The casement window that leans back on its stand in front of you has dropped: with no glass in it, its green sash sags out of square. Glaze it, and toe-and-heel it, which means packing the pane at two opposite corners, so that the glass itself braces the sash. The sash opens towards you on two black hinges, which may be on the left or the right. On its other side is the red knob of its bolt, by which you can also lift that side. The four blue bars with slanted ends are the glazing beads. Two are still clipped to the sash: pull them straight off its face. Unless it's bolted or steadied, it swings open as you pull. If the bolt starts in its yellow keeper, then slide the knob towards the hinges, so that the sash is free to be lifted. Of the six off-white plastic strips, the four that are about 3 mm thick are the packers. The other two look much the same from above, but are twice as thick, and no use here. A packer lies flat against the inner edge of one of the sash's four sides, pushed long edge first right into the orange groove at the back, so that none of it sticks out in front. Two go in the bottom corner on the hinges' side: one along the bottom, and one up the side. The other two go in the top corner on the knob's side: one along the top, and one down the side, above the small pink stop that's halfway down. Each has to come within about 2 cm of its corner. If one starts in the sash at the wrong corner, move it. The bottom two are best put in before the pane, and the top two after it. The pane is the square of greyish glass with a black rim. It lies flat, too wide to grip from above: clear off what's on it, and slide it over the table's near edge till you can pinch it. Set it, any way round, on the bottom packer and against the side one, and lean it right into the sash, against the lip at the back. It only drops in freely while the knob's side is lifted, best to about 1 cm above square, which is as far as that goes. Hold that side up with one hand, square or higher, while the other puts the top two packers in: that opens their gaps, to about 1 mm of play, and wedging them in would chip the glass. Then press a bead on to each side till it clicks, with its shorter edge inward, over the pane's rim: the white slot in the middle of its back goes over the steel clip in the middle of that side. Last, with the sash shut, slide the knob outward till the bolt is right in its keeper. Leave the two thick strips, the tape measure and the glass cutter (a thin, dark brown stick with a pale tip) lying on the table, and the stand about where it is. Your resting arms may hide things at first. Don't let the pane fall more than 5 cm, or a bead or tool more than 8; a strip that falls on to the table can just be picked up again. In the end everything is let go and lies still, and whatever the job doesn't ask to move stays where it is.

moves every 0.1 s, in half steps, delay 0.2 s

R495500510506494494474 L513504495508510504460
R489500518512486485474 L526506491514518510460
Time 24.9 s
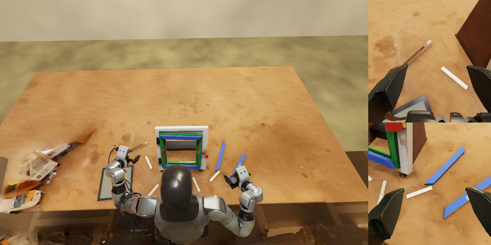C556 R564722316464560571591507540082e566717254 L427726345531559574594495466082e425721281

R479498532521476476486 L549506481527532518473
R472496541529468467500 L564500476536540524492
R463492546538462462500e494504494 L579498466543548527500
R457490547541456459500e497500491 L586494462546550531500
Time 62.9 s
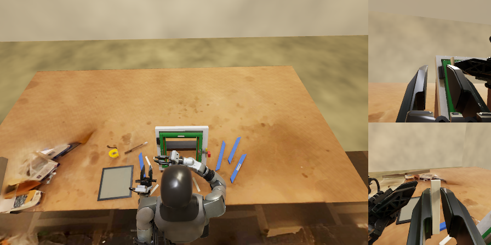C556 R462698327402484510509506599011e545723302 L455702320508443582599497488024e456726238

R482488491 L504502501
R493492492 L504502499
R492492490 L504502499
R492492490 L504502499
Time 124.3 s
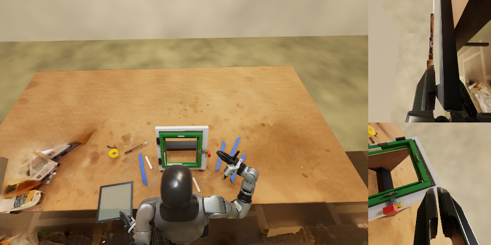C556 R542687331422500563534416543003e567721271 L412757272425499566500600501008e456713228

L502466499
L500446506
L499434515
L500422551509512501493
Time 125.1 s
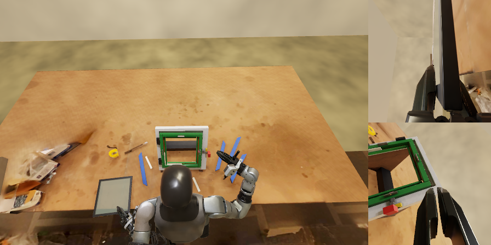C556 R542687331422500563534416543003e567721271 L412741282431502572504600501008e454704225

L509424624519526500493
L509426624518524498493
L510428621518522496493
L512428621519522494493
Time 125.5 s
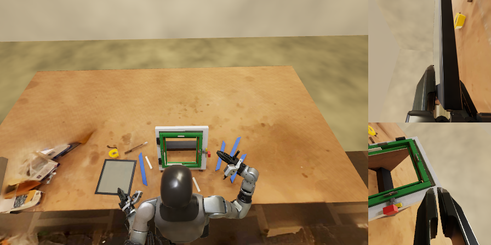C556 R542687331422500563534416543003e567721271 L413732301442497581508599509008e448707228

L510428617516522490493
L513424612513522489493
L515420607512522485493
L522412600509524482493e453538605
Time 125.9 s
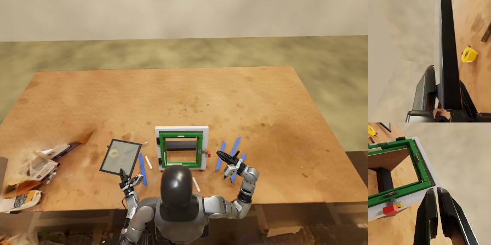C556 R542687331422500563534416543003e567721271 L416720327457493590517597515008e436718241

L526406595506524481493e457524614
L534396581503528478493
L539390571500532475493
L548388547497536472493
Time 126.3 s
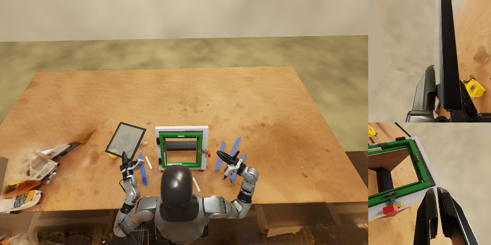C556 R542687331422500563534416543003e567721271 L420708343470496595530595513008e428722258

L555382532494540470493
L563386506489544468493
L569386487489548468493
L571398461485552467493
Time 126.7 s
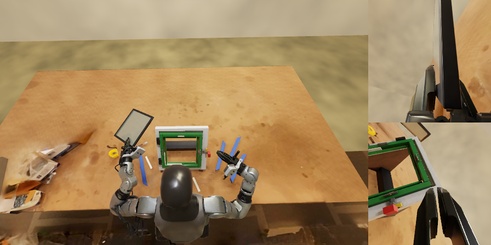C556 R542687331422500563534416543003e567721271 L431688353495503600547588499008e421715278

L573404448483556468494
L575416430480560471493
L573428422476562472493
L573450418469564477493
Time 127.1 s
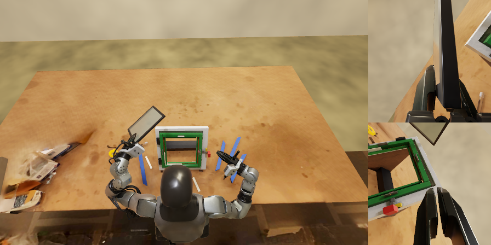C556 R542687331422500563534416543003e567721271 L446671346531511595556578473008e419702290

L570466421465564478493
L568498434458562487493
L569518447453560493493
L567546468448554501493
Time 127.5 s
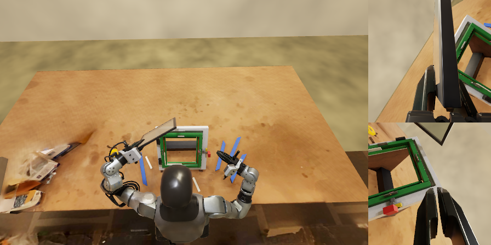C556 R542687331422500563534416543003e567721271 L459663333565521572547563439008e419690293

L566564484446550508493e504486507
L564588501443542513493e506494513
L562596508444540515493
L560596515448534516493
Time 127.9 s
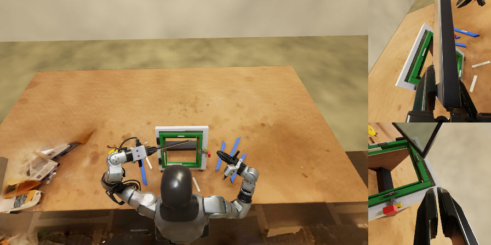C556 R542687331422500563534416543003e567721271 L471673327582543538522538410008e421687296

L552594516455528517493
L540584518464520519493
L535574516470516517493
L520536510486510509493
